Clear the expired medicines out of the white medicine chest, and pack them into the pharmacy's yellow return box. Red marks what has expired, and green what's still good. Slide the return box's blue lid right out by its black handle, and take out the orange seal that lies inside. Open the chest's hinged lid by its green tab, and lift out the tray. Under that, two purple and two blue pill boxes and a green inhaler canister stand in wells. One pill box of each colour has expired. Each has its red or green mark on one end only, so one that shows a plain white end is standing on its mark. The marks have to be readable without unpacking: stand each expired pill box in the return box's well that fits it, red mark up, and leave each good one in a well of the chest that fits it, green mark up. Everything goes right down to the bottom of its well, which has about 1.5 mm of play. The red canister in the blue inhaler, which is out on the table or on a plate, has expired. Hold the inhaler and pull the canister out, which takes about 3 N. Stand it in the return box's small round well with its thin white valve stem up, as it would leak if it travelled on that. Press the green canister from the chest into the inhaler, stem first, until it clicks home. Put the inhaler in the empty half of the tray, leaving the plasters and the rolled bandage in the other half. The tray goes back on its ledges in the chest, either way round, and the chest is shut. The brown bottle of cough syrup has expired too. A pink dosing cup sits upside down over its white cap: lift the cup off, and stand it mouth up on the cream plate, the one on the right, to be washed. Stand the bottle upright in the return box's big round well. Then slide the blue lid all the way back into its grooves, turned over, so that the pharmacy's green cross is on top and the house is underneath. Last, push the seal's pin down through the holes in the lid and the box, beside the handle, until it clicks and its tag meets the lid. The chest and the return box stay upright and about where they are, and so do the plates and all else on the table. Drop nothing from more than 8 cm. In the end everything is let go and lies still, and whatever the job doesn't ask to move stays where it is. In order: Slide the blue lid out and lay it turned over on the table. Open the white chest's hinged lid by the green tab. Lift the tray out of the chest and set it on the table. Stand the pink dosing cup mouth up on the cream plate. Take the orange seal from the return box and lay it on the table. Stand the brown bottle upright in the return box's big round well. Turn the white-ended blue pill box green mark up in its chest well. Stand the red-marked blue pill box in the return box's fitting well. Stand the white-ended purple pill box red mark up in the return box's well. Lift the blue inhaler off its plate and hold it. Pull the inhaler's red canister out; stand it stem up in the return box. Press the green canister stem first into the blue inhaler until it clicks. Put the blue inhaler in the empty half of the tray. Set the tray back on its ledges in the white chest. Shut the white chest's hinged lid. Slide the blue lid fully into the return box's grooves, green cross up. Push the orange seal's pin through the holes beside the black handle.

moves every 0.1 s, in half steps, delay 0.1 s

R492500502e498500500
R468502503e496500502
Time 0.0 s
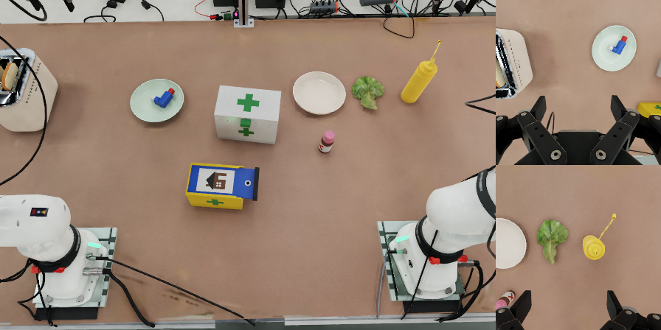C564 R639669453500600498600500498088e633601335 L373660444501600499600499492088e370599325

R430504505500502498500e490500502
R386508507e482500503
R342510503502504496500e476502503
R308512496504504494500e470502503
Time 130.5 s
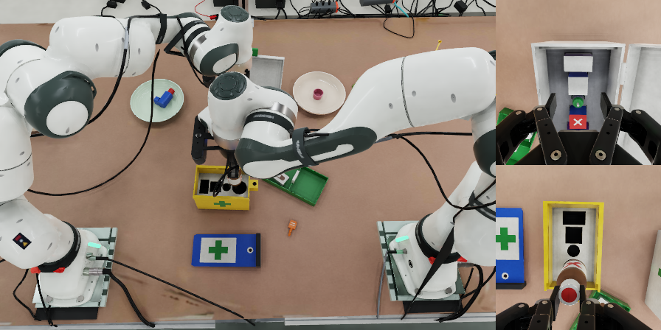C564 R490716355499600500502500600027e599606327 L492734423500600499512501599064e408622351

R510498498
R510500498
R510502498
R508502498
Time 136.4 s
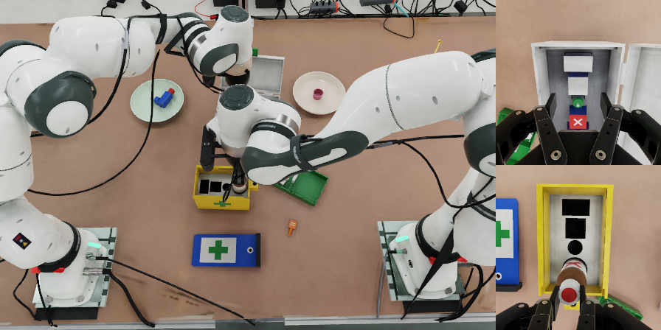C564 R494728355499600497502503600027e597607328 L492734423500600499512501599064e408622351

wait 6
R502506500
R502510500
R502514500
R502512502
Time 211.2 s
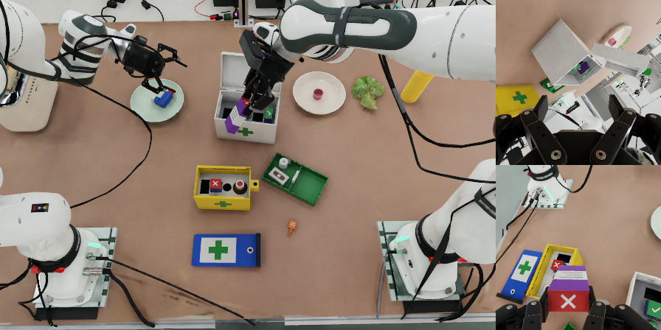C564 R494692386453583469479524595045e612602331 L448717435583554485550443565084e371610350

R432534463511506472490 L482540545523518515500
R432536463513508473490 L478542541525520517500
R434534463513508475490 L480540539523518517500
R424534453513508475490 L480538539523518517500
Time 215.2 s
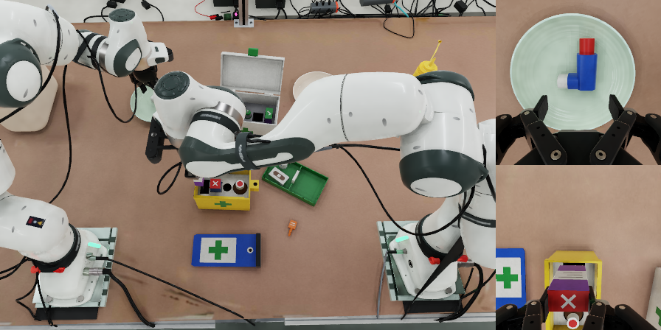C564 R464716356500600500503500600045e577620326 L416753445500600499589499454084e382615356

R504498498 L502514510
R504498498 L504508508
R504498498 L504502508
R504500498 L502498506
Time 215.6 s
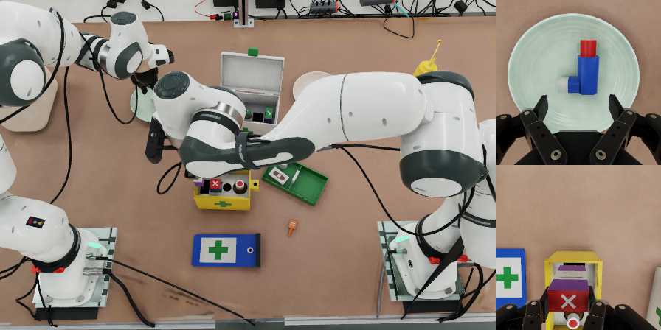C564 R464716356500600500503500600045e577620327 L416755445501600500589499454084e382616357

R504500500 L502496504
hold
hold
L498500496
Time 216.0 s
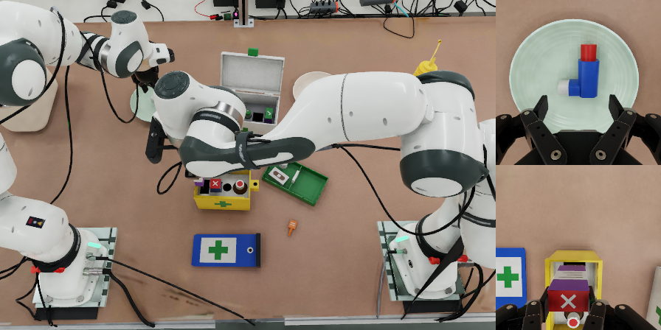C564 R464716356500600500503500600045e577620327 L416755446501600500589500454084e382616358

L498500496
L498500496
L498500496
L498500496
L498500496
L498500496
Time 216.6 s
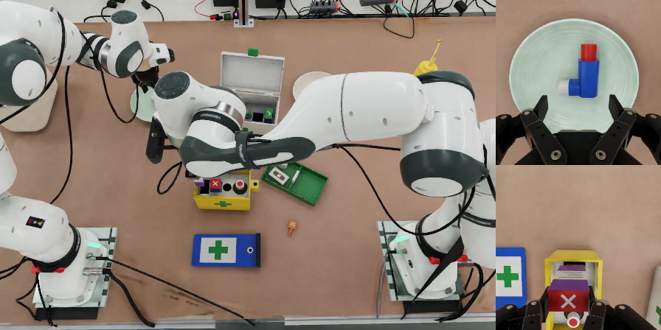C564 R465716356500600500503500600045e577620327 L416755446500600500589500455084e382616358

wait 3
R504512500
R508522500
R508532500
R502538502
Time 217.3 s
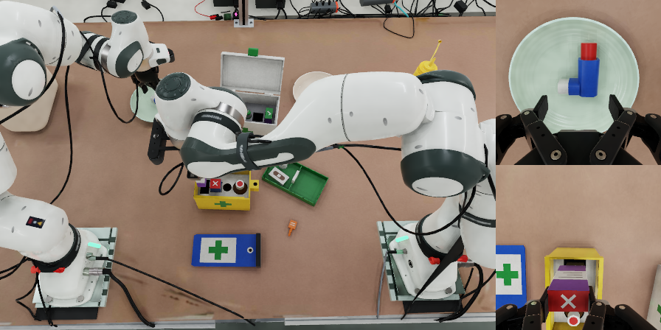C564 R466719355501600499503501600045e578620327 L416755446500600500589499455084e382616358

R498538502
R494536502
R492532504
R488524503
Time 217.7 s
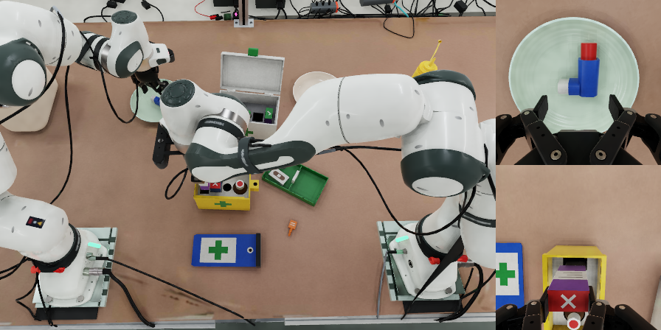C564 R468723355501600499503501600045e578620327 L416755446500600500589499455084e382616358

R488522505
R488524505
R488528505
R488530505
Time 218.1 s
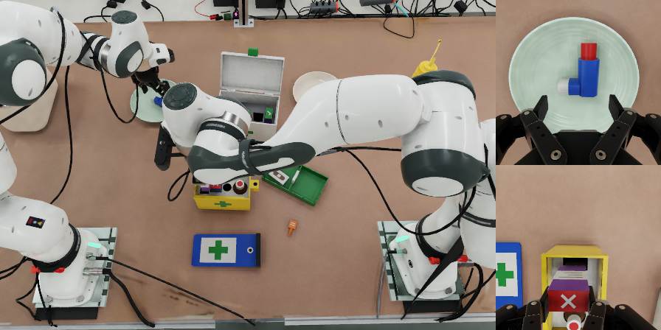C564 R468725355501600499503501600045e578620327 L416755446500600500589499455084e382616358

R486528505
R486524505
R486520505
R486516507
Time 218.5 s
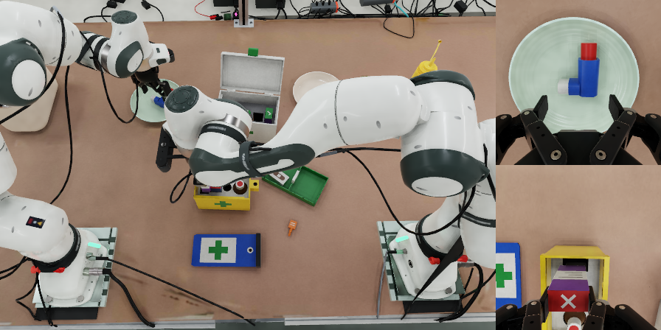C564 R468727355501600499503501600045e577620327 L416755446500600500589499455084e382616358

R486514507
R486512505
R488508503
R490502502
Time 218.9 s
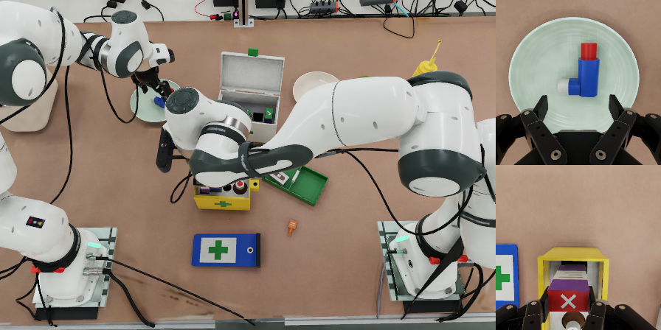C564 R468729355500600499503501600045e577621327 L416755446500600500589499455084e382616358

R492498502
R492494502
R494494502
R496498502
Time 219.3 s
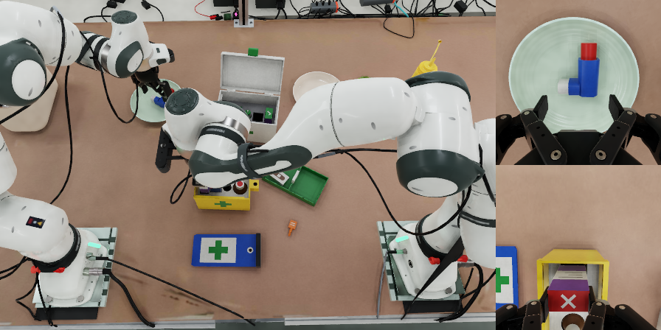C564 R467728355499600500503500600045e576621327 L416755446500600500589499455084e382616358

hold
hold
hold
hold
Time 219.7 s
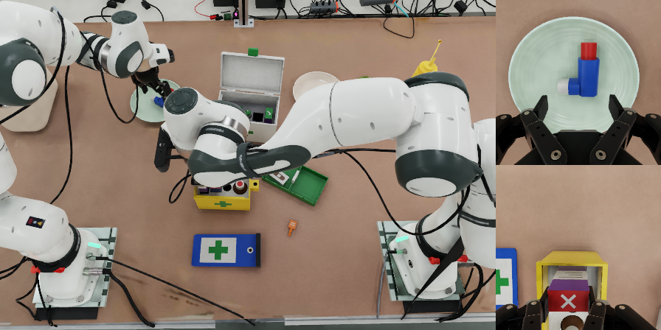C564 R466729356499600500503500600045e576621327 L416755446500600499589499455084e382616358

R504498498
R504498498
R504498498
R504498498
R502498498
R502498500
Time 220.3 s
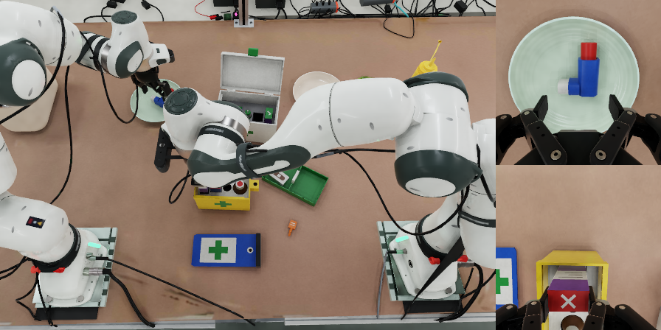C564 R466729356500600500503500600045e576621327 L416755446500600499589499455084e382616358

hold
R502504500
R502510500
R502512500
R502512500
R502510500
R500508500
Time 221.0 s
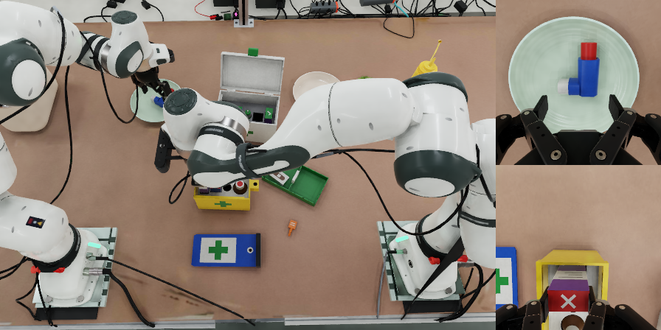C564 R467729356500600499503501600045e576622327 L416755446500600499589499455084e382616358

R500506500
R500504500
hold
hold
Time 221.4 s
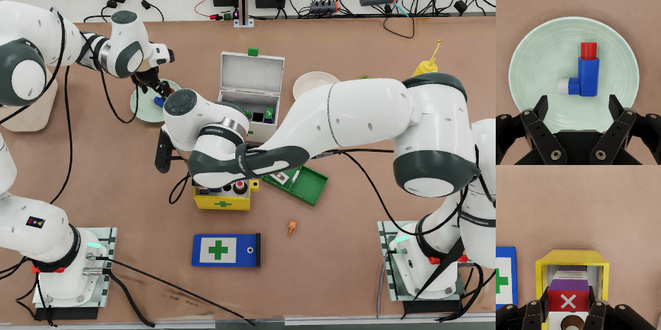C564 R466730356500600499503501600045e575622327 L416755446500600500589500455084e382616358

hold
R498504500
R498506502
R498506502
R500504502
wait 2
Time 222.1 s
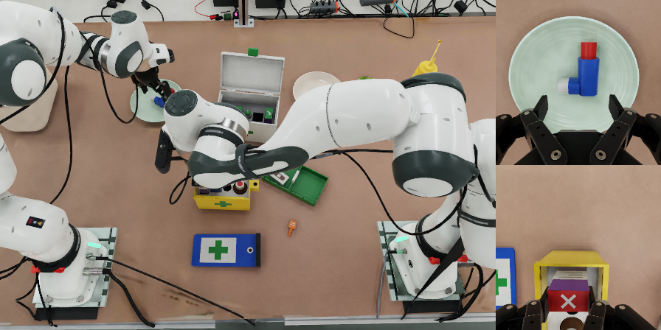C564 R466731356500600500503500600045e575622327 L416755446500600500589500455084e382616357

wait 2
R500506498
R500512498
R500514498
R500512500
R500508500
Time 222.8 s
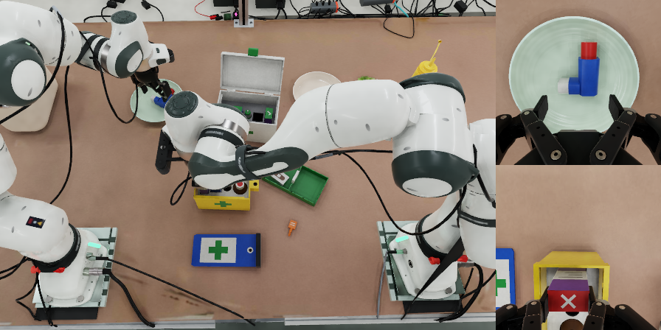C564 R466732356500600500503500600045e575622327 L416755446500600500589500455084e382616357

R500506500
hold
hold
hold
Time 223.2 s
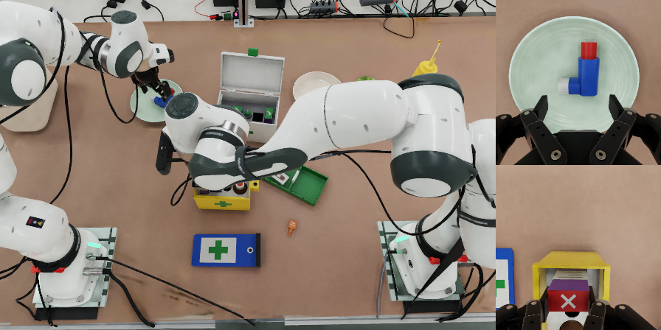C564 R466733356500600500503500600045e575623327 L416755446500600500589500455084e382616357

hold
R500508500
R500516500
R500534500
R500546500
R500538500
R500536500
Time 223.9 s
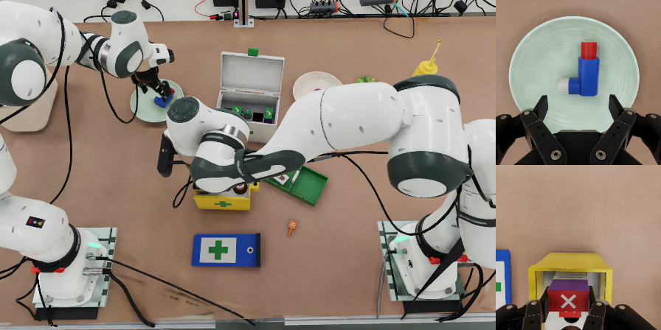C564 R466738356500600500503500600045e573624328 L416755446500600500589500455084e382616357

R500530500
R500528500
R500520498
R500518500
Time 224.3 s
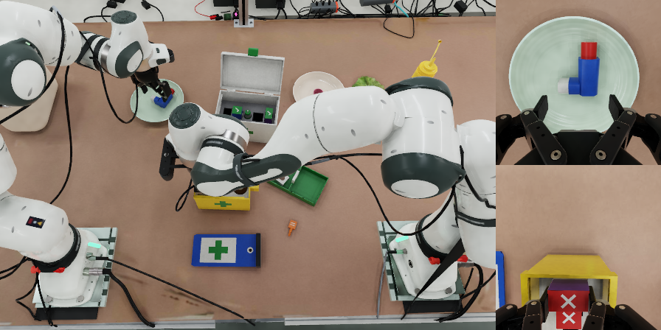C564 R466743356500600500503500600045e572626328 L416755446500600500589500455084e382616357

R500516500
R502516500
R502514500
R502516500
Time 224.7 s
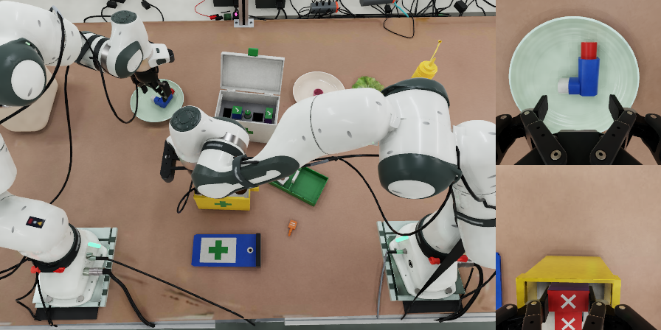C564 R466745356500600500503500600045e571627328 L416755446500600500589500455084e382616357

R500516500
R500512500
R500508500
hold
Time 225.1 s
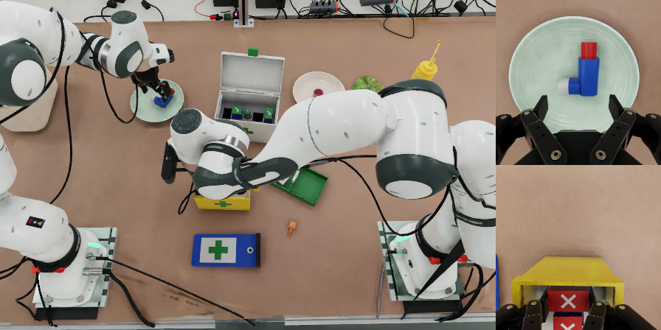C564 R466747356500600500503500600045e570628329 L416755446500600500589500455084e382616357

hold
hold
hold
R500498500500500500514 L502510502
R500498500500500500511 L502522502
